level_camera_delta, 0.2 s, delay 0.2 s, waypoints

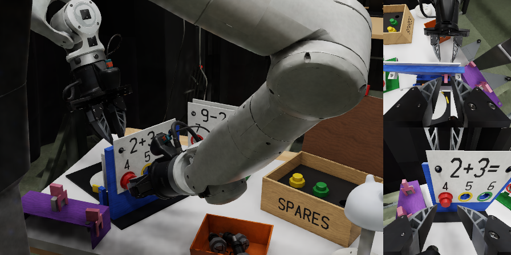R -100 513 838, -59 50 64, 74 0 68, 44. L -161 434 898, 31 89 -33, -72 0 -69, 19. Camera 611, 0 42 91, 100 0 0

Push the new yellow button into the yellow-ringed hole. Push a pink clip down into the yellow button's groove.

R525496484504492491501 L484486488503492505499
